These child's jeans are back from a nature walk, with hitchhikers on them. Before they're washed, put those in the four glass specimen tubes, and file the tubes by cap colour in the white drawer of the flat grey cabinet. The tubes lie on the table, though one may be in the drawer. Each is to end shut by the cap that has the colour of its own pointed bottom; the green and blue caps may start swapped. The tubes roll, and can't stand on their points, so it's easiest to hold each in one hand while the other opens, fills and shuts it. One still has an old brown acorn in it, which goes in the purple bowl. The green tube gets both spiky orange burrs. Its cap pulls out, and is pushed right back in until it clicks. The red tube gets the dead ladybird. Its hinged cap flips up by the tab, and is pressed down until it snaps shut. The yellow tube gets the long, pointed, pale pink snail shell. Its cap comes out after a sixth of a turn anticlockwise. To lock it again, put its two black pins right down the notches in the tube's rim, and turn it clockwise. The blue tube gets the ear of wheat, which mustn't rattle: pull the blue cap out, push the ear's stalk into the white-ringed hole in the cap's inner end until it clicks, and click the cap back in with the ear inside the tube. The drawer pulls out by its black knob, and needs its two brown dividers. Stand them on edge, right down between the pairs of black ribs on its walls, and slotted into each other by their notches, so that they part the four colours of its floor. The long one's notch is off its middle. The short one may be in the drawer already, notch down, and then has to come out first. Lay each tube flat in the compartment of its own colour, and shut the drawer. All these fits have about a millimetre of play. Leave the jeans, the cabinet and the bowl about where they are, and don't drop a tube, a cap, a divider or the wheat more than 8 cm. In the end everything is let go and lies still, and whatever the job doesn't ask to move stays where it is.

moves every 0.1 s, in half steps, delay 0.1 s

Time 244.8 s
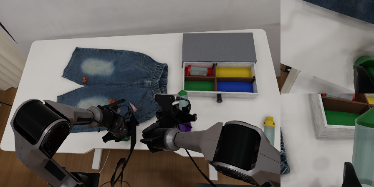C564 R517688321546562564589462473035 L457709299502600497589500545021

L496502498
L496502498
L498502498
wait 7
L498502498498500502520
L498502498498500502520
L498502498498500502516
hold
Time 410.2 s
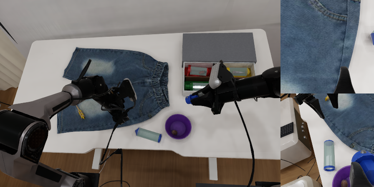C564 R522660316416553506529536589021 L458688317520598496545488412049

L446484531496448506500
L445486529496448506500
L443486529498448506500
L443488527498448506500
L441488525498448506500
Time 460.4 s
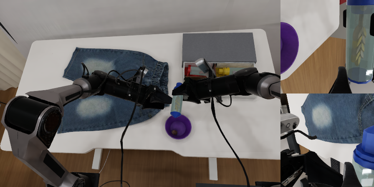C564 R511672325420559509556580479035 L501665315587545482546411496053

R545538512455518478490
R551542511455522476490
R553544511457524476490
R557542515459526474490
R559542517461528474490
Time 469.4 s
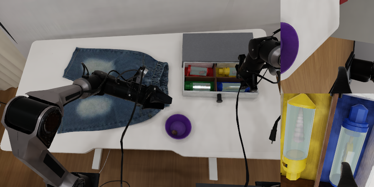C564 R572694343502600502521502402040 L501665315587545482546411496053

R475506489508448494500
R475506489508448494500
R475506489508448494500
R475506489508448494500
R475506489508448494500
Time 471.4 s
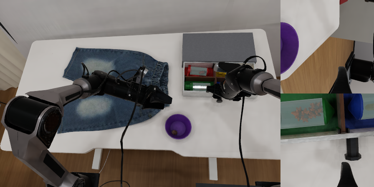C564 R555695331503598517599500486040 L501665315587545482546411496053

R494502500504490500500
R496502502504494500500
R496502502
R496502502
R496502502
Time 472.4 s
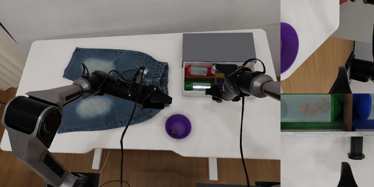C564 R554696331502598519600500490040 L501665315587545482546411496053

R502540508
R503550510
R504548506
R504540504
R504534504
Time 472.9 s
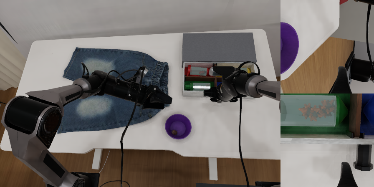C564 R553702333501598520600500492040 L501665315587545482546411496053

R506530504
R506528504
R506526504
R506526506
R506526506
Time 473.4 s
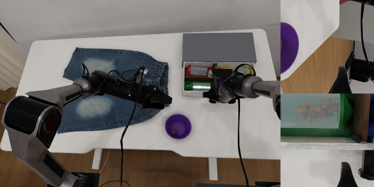C564 R553707333502598520600500493040 L501665315587545482546411496053

R508520506
R506514506
R506508506
R506506506
R506506506
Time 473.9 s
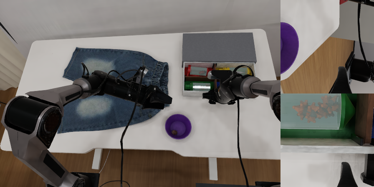C564 R553708334502598520600500492040 L501665315587545482546411496053

R506506506
R504506504
R502502502
hold
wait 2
R500500500500500500460
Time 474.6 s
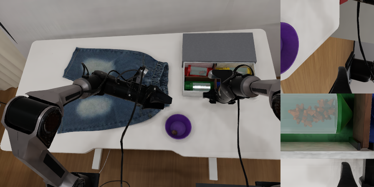C564 R554709334502598520600500491033 L501665315587545482546411496053

R500500500500500500460
R500500500498500500475
R500500500500500500480
R500500500500500500480
R500500500500500500480
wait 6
R504500530
R505498560
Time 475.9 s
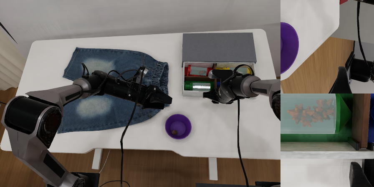C564 R554709335502598519600500491022 L501665315587545482546411496053

R505498554
R507498558
R507498566
R505498554
R505498558
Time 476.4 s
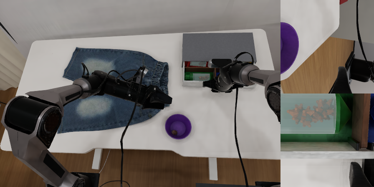C564 R556709349502598519600500491022 L501665315587545482546411496053

R507498566
R505498552
R505498550
R505498550
R505498552
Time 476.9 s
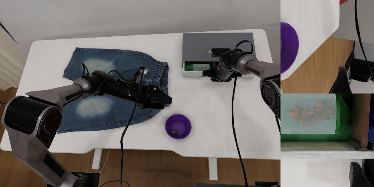C564 R557709360502598519600500491022 L501665315587545482546411496053

R504498534
R503500526
R501500524
R501500524
R501500520
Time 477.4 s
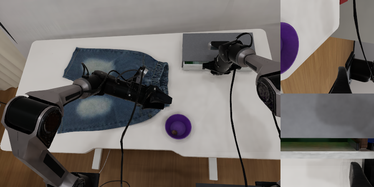C564 R557709368502598519600500491022 L501665315587545482546411496053

R501500518
R501500516
R501500516
R501500514
R501500512
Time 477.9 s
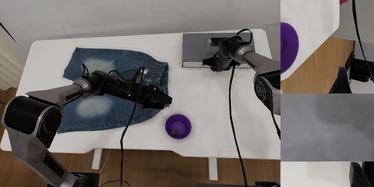C564 R558709370502598518600500490022 L501665315587545482546411496053

R501500510
R501500510
R499500510
R499500512
R501500512
R501500510
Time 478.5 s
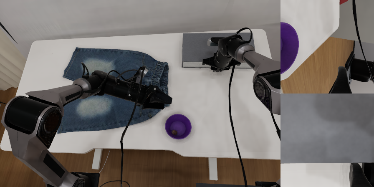C564 R558709370502599516600500490022 L501665315587545482546411496053

R501500510506498502490
R499500510506498502490
R501500510
R501500510
R501500510
R501500510
R501498510
R499498510506498500521
R499500510506498500521
R500500508506500502517
R504498496
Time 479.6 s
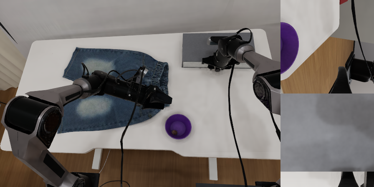C564 R557709373501598521600501491041 L501665315587545482546411496053

R503500490
R501498490
R499498490
R499460478
R498420468
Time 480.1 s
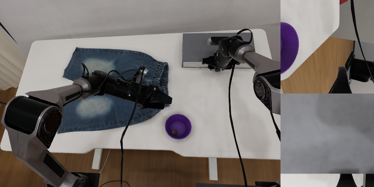C564 R558707371501598520600501491042 L501665315587545482546411496053

R494396452
R489392440
R488400429
R484406421
R487440445
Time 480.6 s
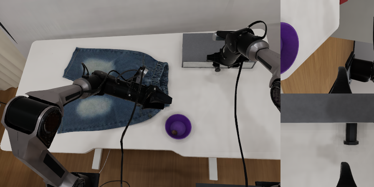C564 R557686359501598521600501490042 L501665315587545482546411496053

R493470472
R495492490
R496500492
R496500494
R498500494
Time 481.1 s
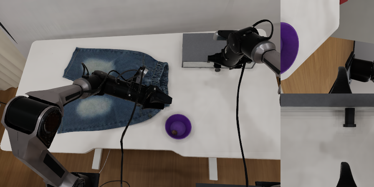C564 R557683357501598520599501490042 L501665315587545482546411496053

R498498496
hold
hold
hold
hold
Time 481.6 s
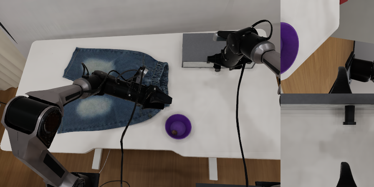C564 R557683357501598520600501490042 L501665315587545482546411496053

hold
hold
hold
hold
hold
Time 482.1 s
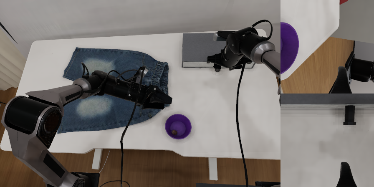C564 R557683357501598520600501490042 L501665315587545482546411496053

hold
hold
hold
hold
hold
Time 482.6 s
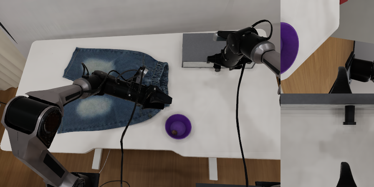C564 R557683357501598520600501490042 L501665315587545482546411496053

done
